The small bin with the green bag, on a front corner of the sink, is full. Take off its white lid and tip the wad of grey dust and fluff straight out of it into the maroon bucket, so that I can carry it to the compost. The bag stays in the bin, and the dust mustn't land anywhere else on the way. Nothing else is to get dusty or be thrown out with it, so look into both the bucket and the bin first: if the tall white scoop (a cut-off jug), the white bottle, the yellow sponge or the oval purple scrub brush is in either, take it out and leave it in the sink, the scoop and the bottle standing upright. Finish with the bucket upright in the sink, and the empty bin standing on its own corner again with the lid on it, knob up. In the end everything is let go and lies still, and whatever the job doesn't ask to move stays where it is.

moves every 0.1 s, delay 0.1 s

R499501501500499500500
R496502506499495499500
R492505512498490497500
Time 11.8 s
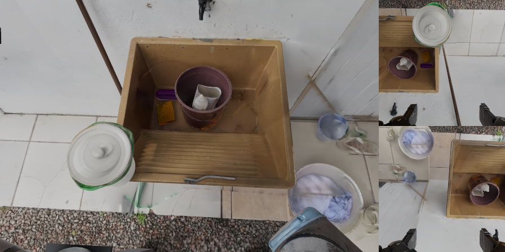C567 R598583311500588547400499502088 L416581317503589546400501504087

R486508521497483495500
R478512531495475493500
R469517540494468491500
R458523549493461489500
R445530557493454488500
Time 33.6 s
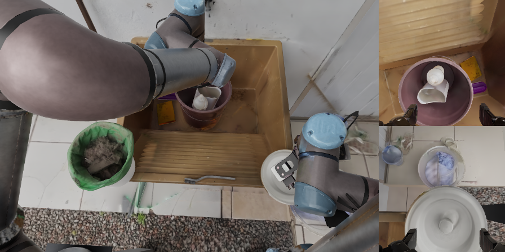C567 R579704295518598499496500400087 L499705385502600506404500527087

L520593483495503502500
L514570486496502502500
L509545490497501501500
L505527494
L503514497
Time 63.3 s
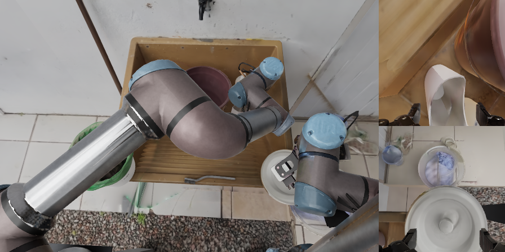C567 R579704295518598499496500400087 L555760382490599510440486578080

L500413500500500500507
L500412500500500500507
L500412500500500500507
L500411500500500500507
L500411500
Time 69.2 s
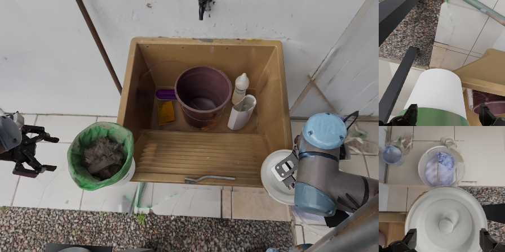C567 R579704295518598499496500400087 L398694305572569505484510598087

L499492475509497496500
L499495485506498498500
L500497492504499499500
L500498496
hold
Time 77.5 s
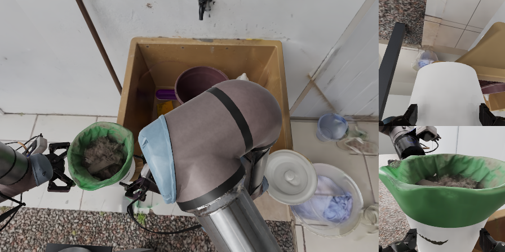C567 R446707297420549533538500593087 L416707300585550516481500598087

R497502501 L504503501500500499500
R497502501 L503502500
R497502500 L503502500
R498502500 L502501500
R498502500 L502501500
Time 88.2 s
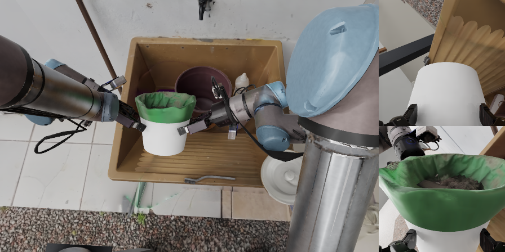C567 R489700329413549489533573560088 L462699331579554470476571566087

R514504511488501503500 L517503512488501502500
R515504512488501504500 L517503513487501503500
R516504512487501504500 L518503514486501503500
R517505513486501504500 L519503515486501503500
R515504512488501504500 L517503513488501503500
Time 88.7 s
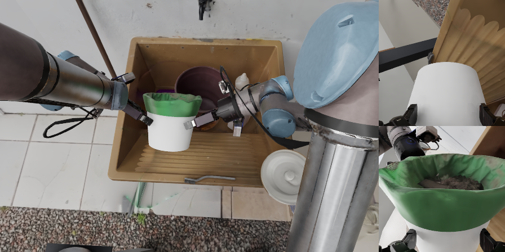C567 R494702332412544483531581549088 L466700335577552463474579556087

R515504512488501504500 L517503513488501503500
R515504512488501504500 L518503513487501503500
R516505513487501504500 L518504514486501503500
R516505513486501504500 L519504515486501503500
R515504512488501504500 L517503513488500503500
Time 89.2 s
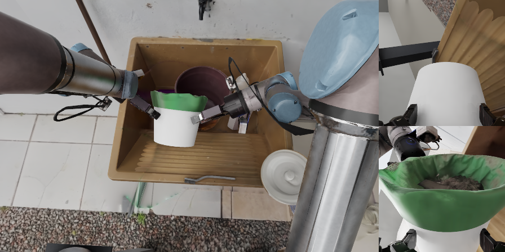C567 R498703335410539479529588539088 L471701338575549456472584546087

R515505511488501504500 L517504514488500503500
R515505511488501504500 L517504513488500503500
R514505511488501504500 L517504513488501503500
R514505511488501504500 L517504513488501504500
R513504510489501504500 L516503512489501503500
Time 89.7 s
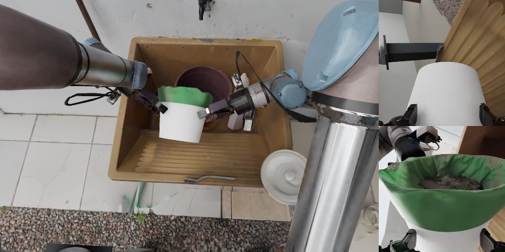C567 R503705339409532474525593525088 L476703342573545449469589534087

R511504509490501503500 L514503511490501503500
R510503509491501503500 L513503510491501503500
R509503508492501503500 L512503509492501503500
R508503507493501503500 L511502508493501502500
R508502507494501503500 L510502507493500502500
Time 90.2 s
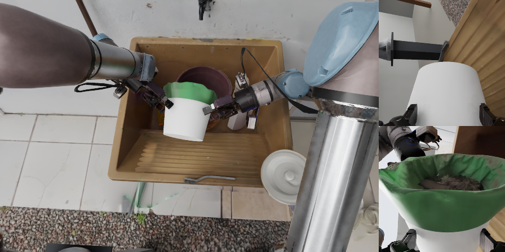C567 R507707342408526472523596515088 L480704346571542443467591525087

R507502506495501502500 L509502507494500502500
R506502506495500502500 L509502506494500502500
R506501505496500502500 L508502506495500502500
R505501505496500502500 L507502505495501501500
R504501504496500502500 L507502504496501501500
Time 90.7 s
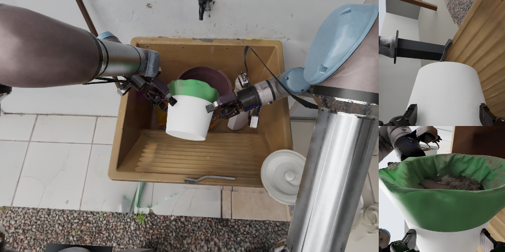C567 R509708343407523471521597509088 L482705347570539441465592519087

R504501504496501501500 L506502504496501501500
R503501504497501501500 L506501503497500501500
R503500504 L505501503
R503500504498501501500 L505501503497500501500
R503500503498500501500 L505501503
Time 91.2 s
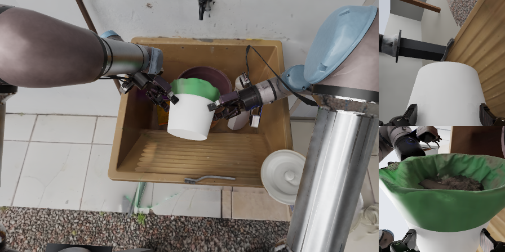C567 R510708344407520470520598505088 L483705349570538439464592516087

R503500503498500501500 L505501503
R503500503498500501500 L505501502497501501500
R502500503 L504501502
R502500503498501501500 L504501502
R502500503498501501500 L504501502498500501500
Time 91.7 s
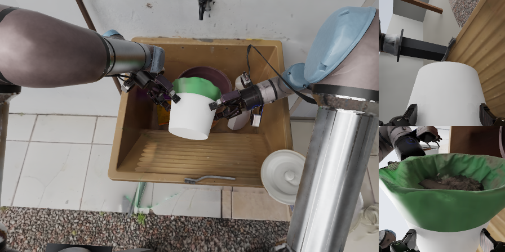C567 R511709345407519470519598503088 L485705350569537438463592514087

R502500503497501501500 L504501502498500501500
R502500503 L505501502
R502500503 L504501502498500501500
R501500503 L503501502
R500499502 L503500501
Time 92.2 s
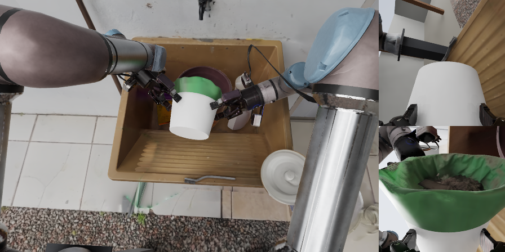C567 R512709345406517470518598500088 L485706350569536437462592512087

L502500500
hold
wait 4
R501497506495500502500 L502499505495501501500
R502495511491501503500 L503497511490501502500
R502494515486501504500 L504495516486501503500
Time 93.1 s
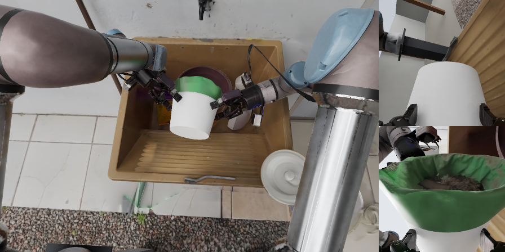C567 R512709346406517470518598499088 L486705351569536437462592510087

R502494515487501503500 L504495516486501503500
R502494516486501503500 L504495517486501503500
R502494517486501503500 L504496518486501503500
R502495517486502503500 L504496518486501503500
R502495517486502503500 L504497517486501503500
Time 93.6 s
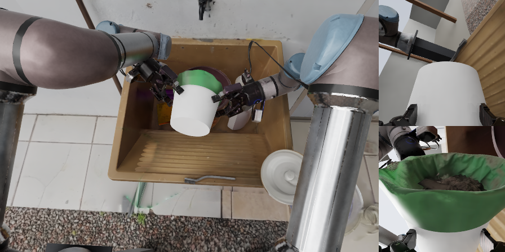C567 R513708350406509468515598485088 L487704356567528432459591497087

R502495515488502503500 L503497515488501502500
R502495514489501503500 L503497514489501502500
R501495513490501503500 L503497512490501502500
R501495512491501503500 L503497511490501502500
R501495511491501502500 L503497510491501502500
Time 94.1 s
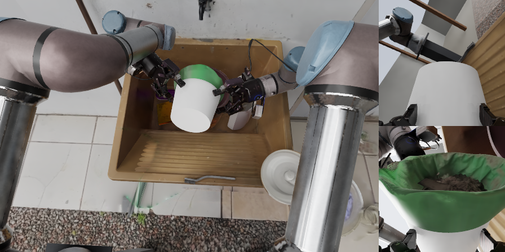C567 R514707354405502468512595472088 L487703360566521428457589486087

R501495511492501502500 L503497510491501502500
R501496510493501502500 L503497509492501502500
R501496509493501501500 L503498508493500501500
R501496509494501501500 L502498507494500501500
R500497508495501501500 L502498506494500501500
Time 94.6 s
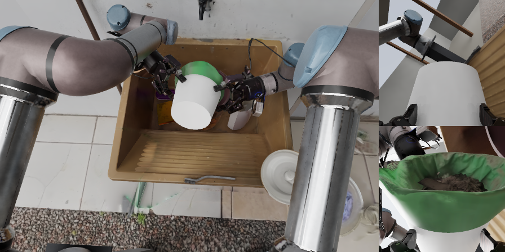C567 R514705356405498468510593464088 L488702363565516426455587479087

R500497507495501501500 L502498505495500501500
R500497507496501501500 L502499505495500501500
R500497506496501501500 L502499505496500501500
R500498506496501501500 L502499504496501501500
R500498506496501501500 L502499504496501501500
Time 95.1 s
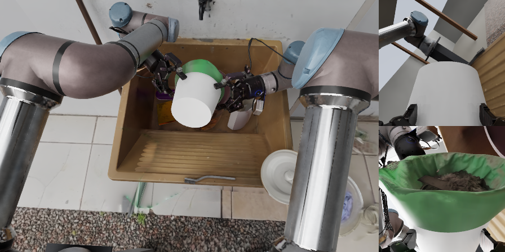C567 R515705358405495469509591460088 L488702365565513425454585475087

R500498506497501501500 L502499504497501501500
R500498505497501501500 L502499503497501501500
R500498505497501501500 L502499503497500501500
R500498505497501501500 L502499503497500501500
R501498505497501501500 L502499503496500501500
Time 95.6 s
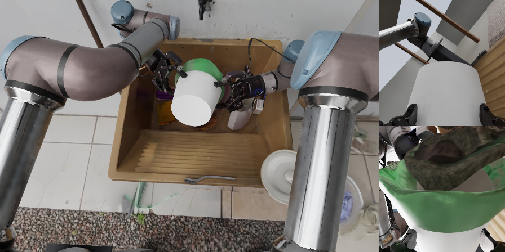C567 R515704359405493470508589456088 L489701366565511424453584472087

R501498505497501501500 L502499503496500501500
R501498506497501501500 L502499504496500501500
R500498505 L502500503
R500499504 L502500502
R500499503
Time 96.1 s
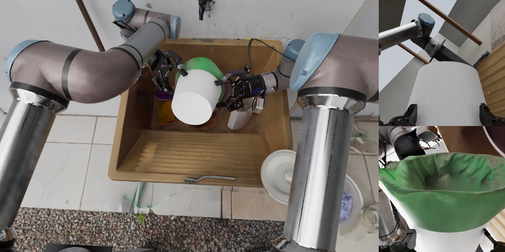C567 R515704360405491470507588453088 L489701368565508424452582469087

R500499503
R500499502
R499499502
R499499502
R499499502
R499499502
R498501497505500498500 L500502494505500498500
R498503492510500497500 L499504488509500497500
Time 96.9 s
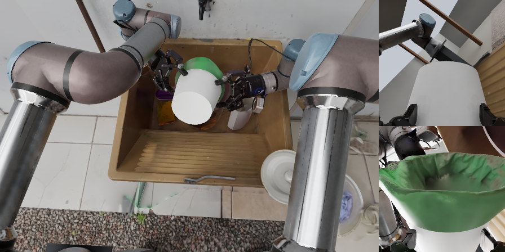C567 R515704360405491470506588452088 L489701368565508424452582468087

R497504487514500496500 L497505483514500496500
R497502489514500497500 L498502484514500497500
R497503486515500497500 L497503482515499497500
R496503485516499497500 L497503481516499497500
R496503484518499496500 L497503479517499496500
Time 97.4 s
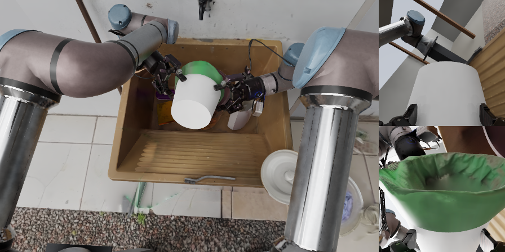C567 R514706357405497469509592463088 L488703363565515426455587478087

R496502486516499496500 L497503481515499496500
R496502485517499496500 L497502480516499496500
R496502484517499496500 L497502480516499496500
R496502483518499496500 L497503479517499496500
R496502485516499497500 L498502481516499497500
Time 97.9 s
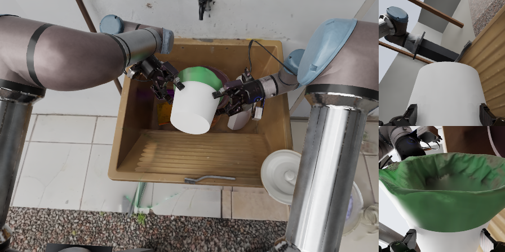C567 R513708352405506468513597479088 L487704358567525430459591492087

R494501484516499497500 L496501481516499497500
R492500484517499496500 L494500481517499496500
R491499484518499496500 L492500480518499496500
R491498486516500496500 L492499482516500496500
R488496487516500496500 L489497483515500496500
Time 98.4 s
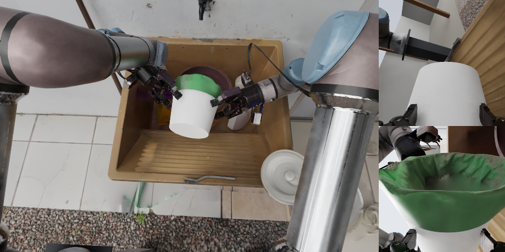C567 R512709346406515469517598496088 L485705351569534436462592508087

R486493488515500496500 L487496485515500496500
R484492488515500496500 L485494485515499495500
R482490488514499496500 L484493486515499495500
R483490489513499496500 L485493487513499496500
R483490489513499496500 L484492487513499496500
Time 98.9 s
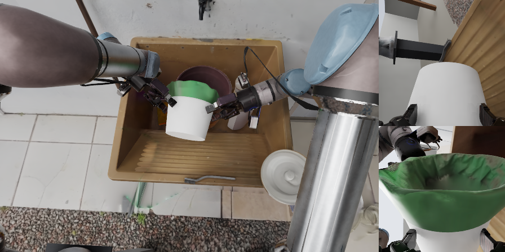C567 R509708343407523471521597510088 L482705347570540441465592520087

R482490489513499496500 L484492487513499496500
R482490489514499496500 L483492487514499496500
R481490489515499496500 L483492487515499495500
R483491490513500497500 L485493488513499496500
R483491490514500497500 L484493488514500496500
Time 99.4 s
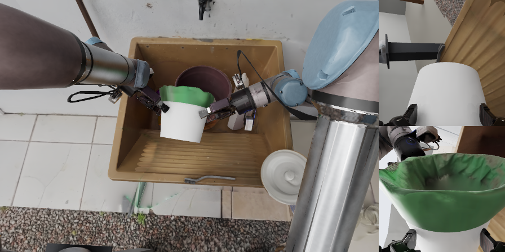C567 R503706339409532474526593525088 L476703342573545448469589534087

R482491489514500497500 L484493488514500496500
R482491489514499497500 L483492488514499496500
R481490488515499497500 L483492487515499496500
R483491489513499497500 L485493489513499496500
R483491489513499497500 L485493489513499497500
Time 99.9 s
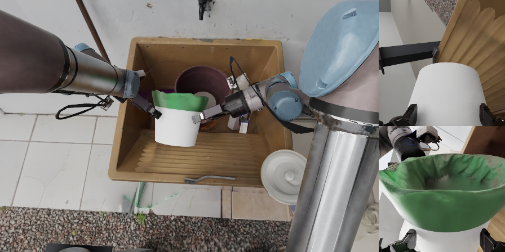C567 R498704335410539478529588538088 L471702338575549456472585546087

R483491489514499497500 L485493488514499497500
R482491488514499497500 L484492488515499497500
R481491488515499497500 L483492487515499496500
R483492489513499498500 L485493489513500497500
R483492489513499498500 L485493489513500497500
